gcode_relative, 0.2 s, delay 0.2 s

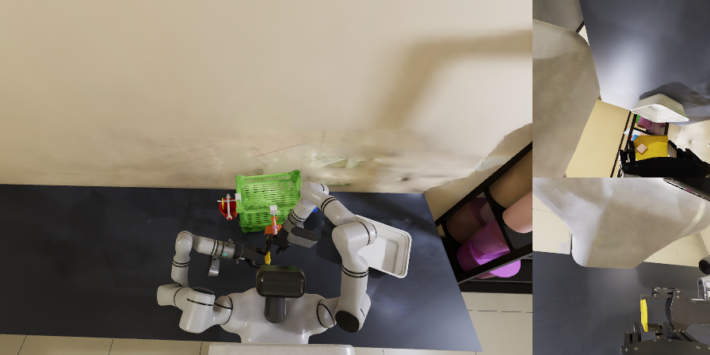R 231 6 361, -33 42 -85, 8 91 41, 39. L 204 40 316, -7 -92 -39, 94 7 -32, 52. Camera -126 14 1422, 54 2 -84, 3 -100 -1

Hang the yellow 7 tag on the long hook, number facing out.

T1 G91 G1 X-0.9 Y1.0 Z-4.0 A0.1 B-0.5 C0.0 S21.1
T2 G91 G1 X0.0 Y0.0 Z0.0 A0.0 B0.0 C0.0 S11.2
